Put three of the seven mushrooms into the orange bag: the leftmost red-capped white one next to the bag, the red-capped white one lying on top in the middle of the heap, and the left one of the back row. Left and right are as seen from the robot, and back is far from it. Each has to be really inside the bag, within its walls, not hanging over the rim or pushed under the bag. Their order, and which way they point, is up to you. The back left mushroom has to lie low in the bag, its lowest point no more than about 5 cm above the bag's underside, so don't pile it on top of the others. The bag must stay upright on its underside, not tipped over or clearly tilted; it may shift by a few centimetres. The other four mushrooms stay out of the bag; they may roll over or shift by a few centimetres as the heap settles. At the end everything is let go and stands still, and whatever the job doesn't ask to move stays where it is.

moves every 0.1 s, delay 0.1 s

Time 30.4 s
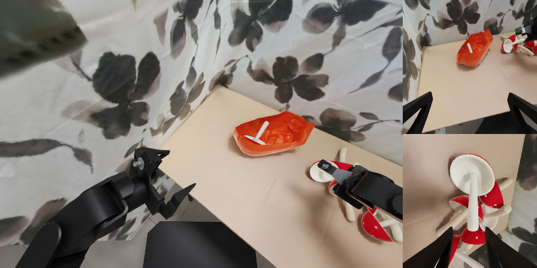C560 R622641286541586532555449567041e642556219 L494601283570542558564500423099e417595193

R507516511
R504516508500501500500
R504513507
R503508507
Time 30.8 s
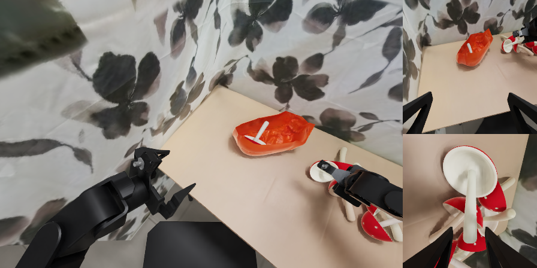C560 R626646288542585532553449567041e641558221 L494601283570542558564500423099e417595193

R502508507
R501509507
R502510507
R502510507
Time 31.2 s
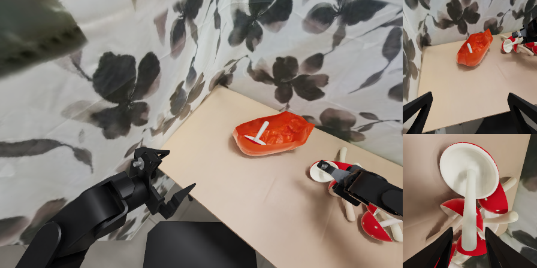C560 R627648289542585532553448567041e641559221 L494601283570542558564500423099e417595193

R501508508
R499505506501501501466
R498503506501501501466
R498503505500501501479
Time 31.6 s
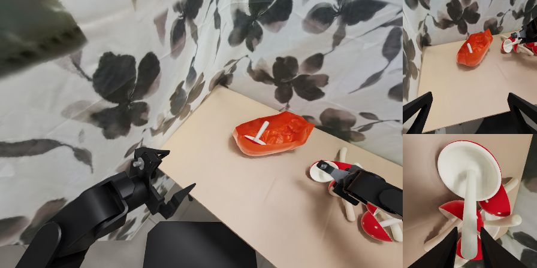C560 R628650290542585532553448567023e640561222 L494601283570542558564500423099e417595193

R499503505500501501491
R499503505501501501491
R499503503501501500491
R498503501
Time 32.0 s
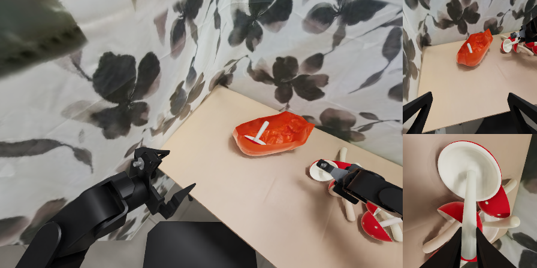C560 R628650291542585532554448567016e640561222 L494601283570542558564500423099e417595193

R498503500
R499502500
R499502500
R499502500
R499502500
R499502499
R499502499
R490495499499501501490
R480487500
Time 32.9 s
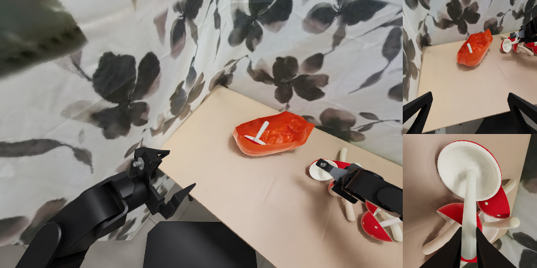C560 R628650291543585532554448566016e640561222 L494601283570542558564500423099e417595193

R474478504500504504490
R470470510503505507490
R476457520506513510490
R481446527507520512490
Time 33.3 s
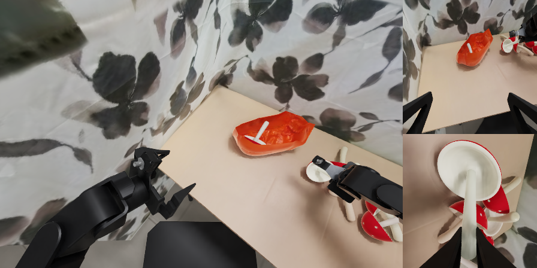C560 R621644289542588524563453562016e639562222 L494601283570542558564500423099e417595193

R483443534508521512490
R481447533508522514490
R478457535508523514490
R476463539508523514490
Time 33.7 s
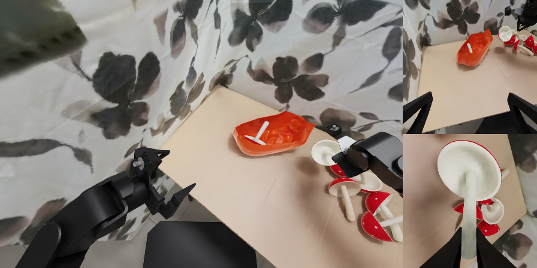C560 R616627299534593515586462534016e638564226 L494601283570542558564500423099e417595193

R471472546508524515490e489508544
R473479550507525514490e496488560
R476488551503522510490
R479495551502523510490
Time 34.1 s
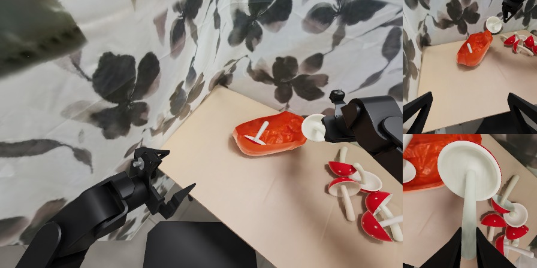C560 R603617317518597515598482497016e632569242 L494601283570542558564500423099e417595193

R474502548502523511490
R472504542502520511490e472507543
R484502531501515508490
R494500522501511504490
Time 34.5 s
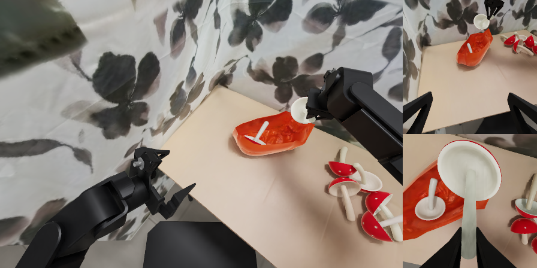C560 R593617334508599514594497467016e623570260 L494601283570542558564500423099e417595193

R499500510500506502490
R501499504e502493505
R504496502e506491502
R505495501
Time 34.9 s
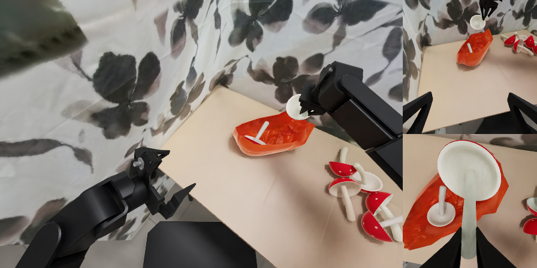C559 R586620342504599513592501460016e615572269 L489602287570542558563500423099e413596197

R508496500
R507496500
R506497499
R505497500
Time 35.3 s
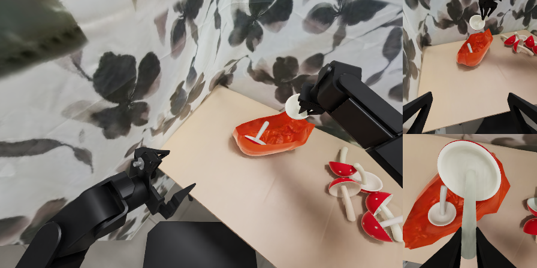C559 R586620342505599513592501460016e615571269 L489602287570542557563500423099e413596197

R503498500
hold
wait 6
R494513499501507497490
R489527497501513495490
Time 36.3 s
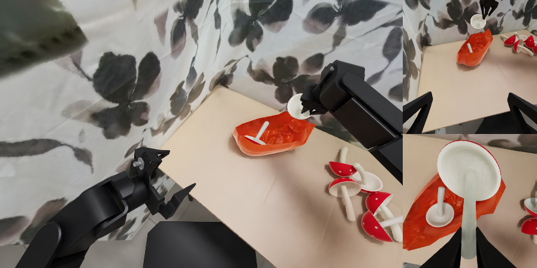C559 R588619342507599514590499457016e615571269 L489602287570542557563500423099e413596197

R482541494499512496490
R474549493497510497490e472518513
R484539490496506498490e484508509
R494536491495501498490
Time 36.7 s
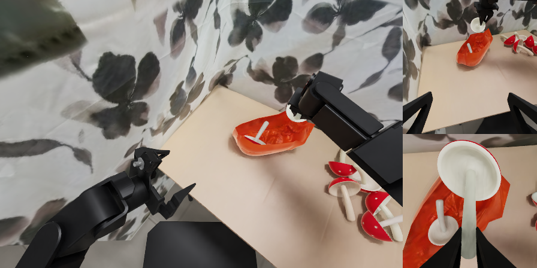C560 R589628339516597516582496443016e613574269 L494601283570542558564500423099e417595193

R497535497
R493540494497501502490
R491540489496501502490
R494534489496501502490
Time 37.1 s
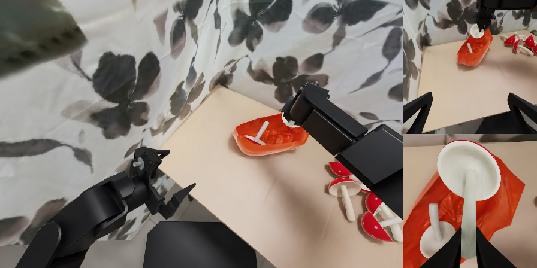C560 R589637340518597517582494442016e610577269 L494601283570542558564500423099e417595193

R495527492496501502490
R494524493497501501490
R493523492497501501490
R491522490497500502490
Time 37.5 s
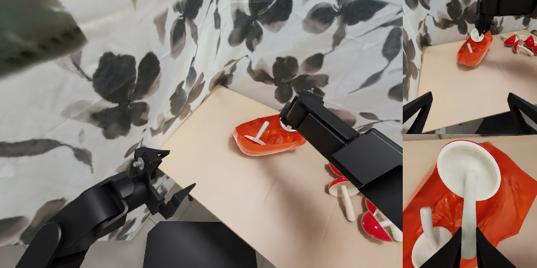C560 R590643340519597516581494442016e607580268 L494601283570542558564500423099e417595193

R492520491497500502490
R493519491497501502490
R493519492497501502490
R492519491497500502490
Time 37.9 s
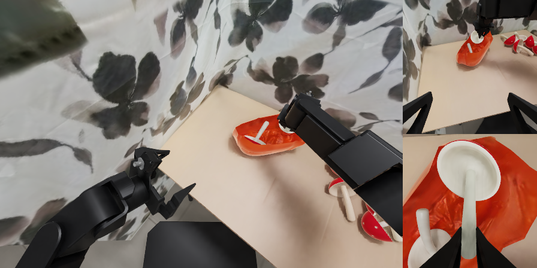C560 R590646341518597516581494442016e606581268 L494601283570542558564500423099e417595193

R493517490497500501522
R492514490497500501522
R492512491497500501517
R491512491497500502500
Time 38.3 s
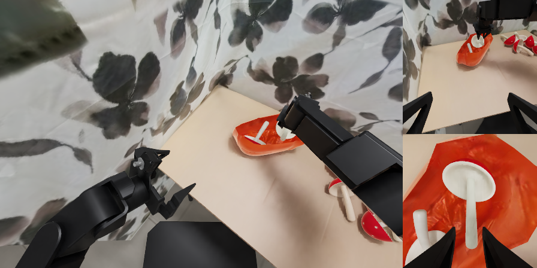C560 R590648340518597516581494442035e605582268 L494601283570542558564500423099e417595193

R491512491497500502500
R491512491497500501500
R493510493
R497506496
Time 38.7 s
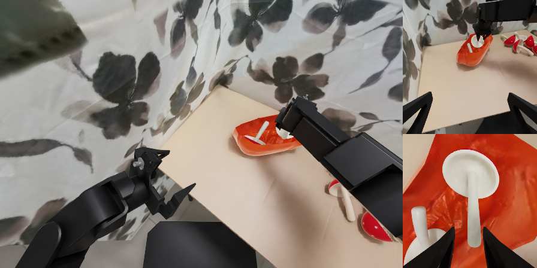C560 R588650339517597514581494442036e604583267 L494601283570542558564500423099e417595193

R500502498
hold
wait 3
R501486500
R501472499
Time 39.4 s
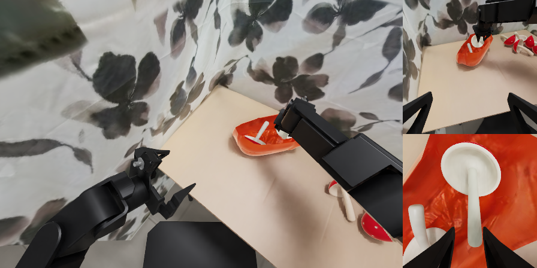C560 R587651338517598512581493442036e605583267 L494601283570542558564500423099e417595193

R508457503503498499506
R521450503504498499506
R538454502505499498500
R545460501506499497500
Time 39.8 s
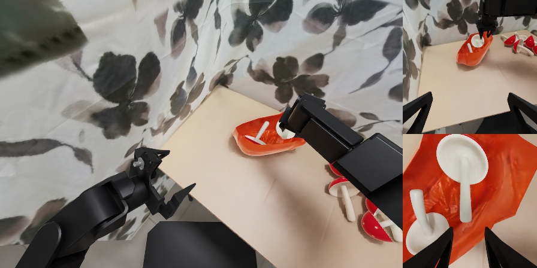C559 R586642337515598509581493442040e607580269 L489602287570542557563500423099e413596197

R557475491504500497500
R568483486504501498500e541476468
R577494478502502498500e539478461
R579497477502501496500
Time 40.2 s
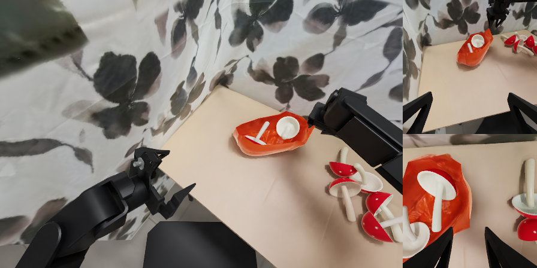C559 R606634334516598514582494442041e620572260 L489602287570542558563500423099e413596197

R570504481503503497500
R566514481501503497500
R556527483500503498500
R552534484500504497500
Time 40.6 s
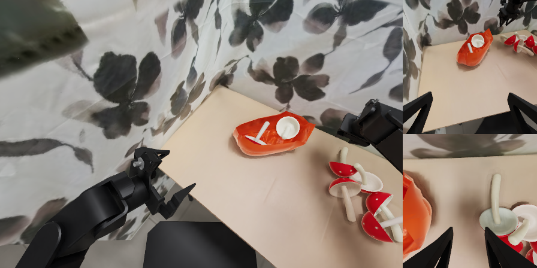C559 R629639328518597518582495444041e628568249 L489602287570542557563500423099e413596197

R538532486499504498500
R527528489499504498500
R512514497
R501507499
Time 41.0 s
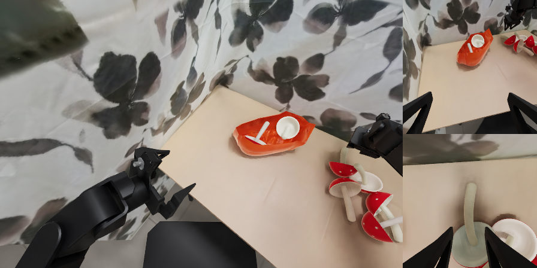C559 R644649323523596518580492441041e628569247 L489602287570542557563500423099e413596197

R499500502
R500499502
R500499502
R500499502
R500499502
R500499502
R499499502
R499499501
R499499501
R499499502
R499499501
hold
R501512503498500498500
R503522505497500496500
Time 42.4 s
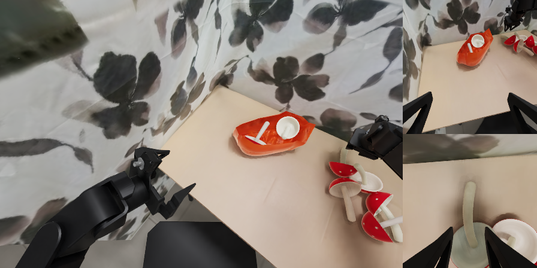C559 R644651323523596517580492440041e627571248 L489602287570542557563500423099e413596197

R503525503496500496500
R504519503497500497500
R509514502497500496500
R509513501497500496500
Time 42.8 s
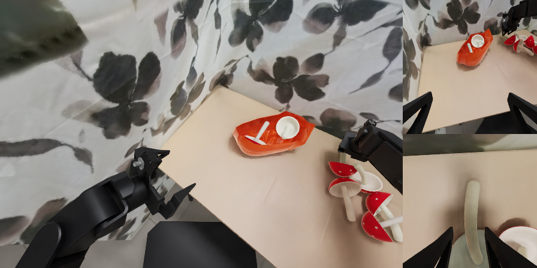C559 R644660324525596514580487441041e623574253 L489602287570542557563500423099e413596197

R505511502498500497500
R504507501
R505505501
R506504502
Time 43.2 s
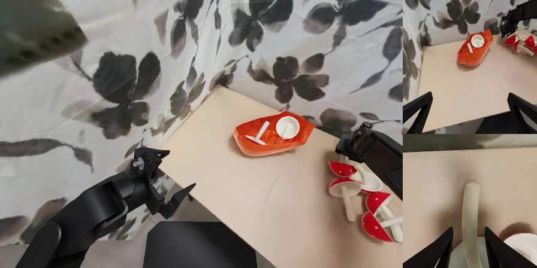C559 R645664324527595512579485441041e620575256 L489602287570542557563500423099e413596197

R505505502
R504506502
R504505502
R504502501499500499466
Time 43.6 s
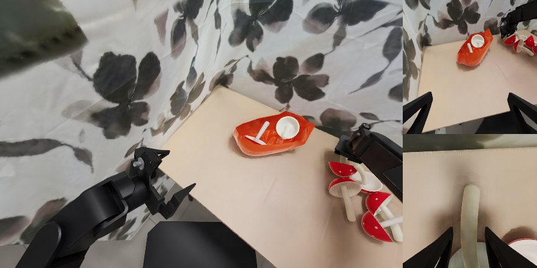C559 R645667325527595512579485441041e619576258 L489602287570542557563500423099e413596197

R503500501500500499466
R503498502500499499479
R502498502500499499491
R503498501500500499491
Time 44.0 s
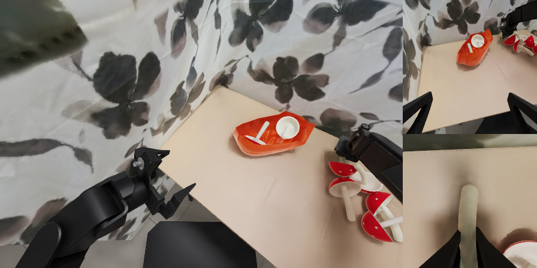C559 R646667325527595512579485441017e618576259 L489602287570542557563500423099e413596197

R503498501500500499491
R502498501
R502499501
R502499501
R502499501
hold
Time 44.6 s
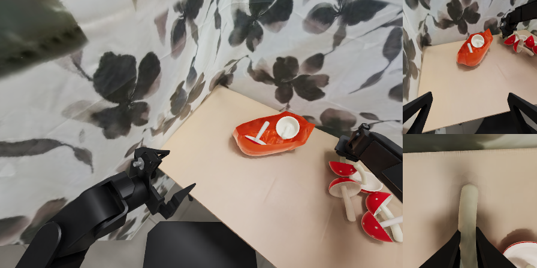C559 R646667325528595512579484441017e618576259 L489602287570542557563500423099e413596197

hold
R491495506499500499490
R482491512
R472484520502499499490
R465478525504498499490
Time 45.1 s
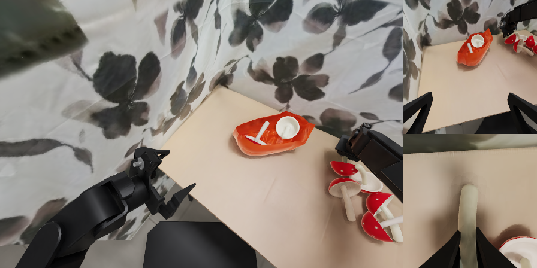C559 R646665325531595508577480439017e618576260 L489602287570542557563500423099e413596197

R466465522507500497490
R471454518508502495490
R469442518510502493490
R474435514511504490490
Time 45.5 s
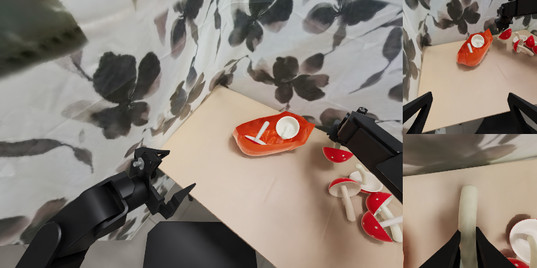C559 R634650333539591513571479433017e618575260 L489602287570542558563500423099e413596197

R470438516511504490490
R462446520511504490490
R451457529512503490490e478502531
R445468532511504491490e467505538
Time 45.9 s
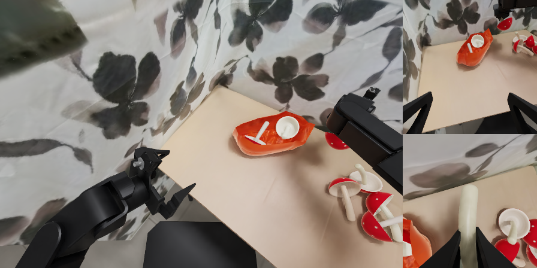C560 R631626334558579519558476422017e621572261 L494601283570542558564500423099e417595193

R427493531509505495490
R429500533508505491490
R440504529506506491490
R446512522504508494490
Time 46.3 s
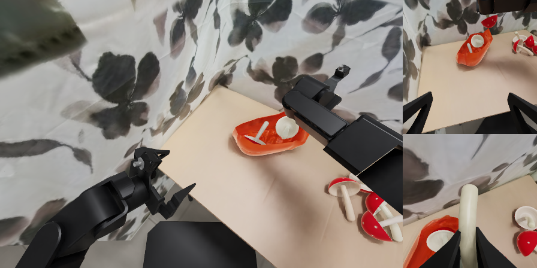C560 R606618348570566527550481416017e602576277 L494601283570542558564500423099e417595193

R464512513503508496490
R475512507501507500490
R491506503500504501490
R500503500499503502490e490505499
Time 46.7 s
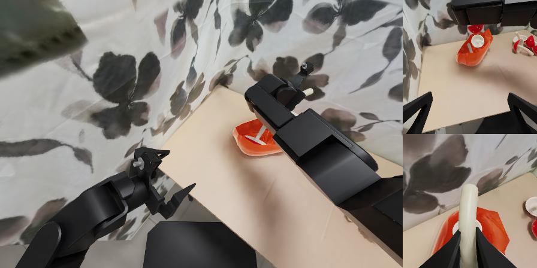C559 R586622358576559526544483412017e576584286 L489602287570542558564500423099e413596197

R503502499e496504497
R503506495
R497508496
R497506497
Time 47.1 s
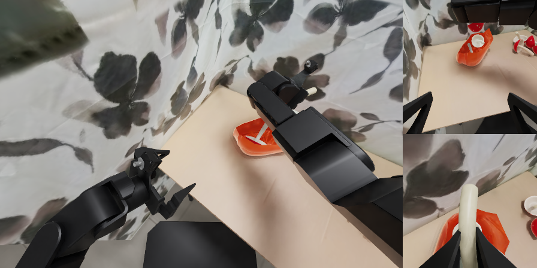C559 R589620358577559524541483410017e575585286 L489602287570542557563500423099e413596197

R497504498
R498503498
hold
hold
